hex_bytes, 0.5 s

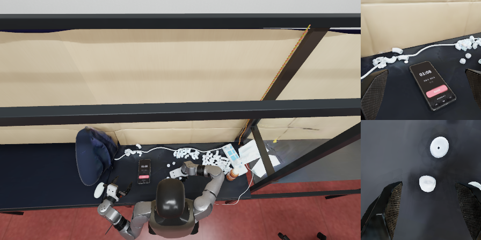R 28 1201 301, -24 96 -11, -34 2 94, 54. L -290 1049 246, 37 23 90, 93 -4 -37, 82. Camera 1233, 2 85 53, 100 -2 0

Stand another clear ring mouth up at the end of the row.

8017FF8B28114417E55BE800800800800800800000
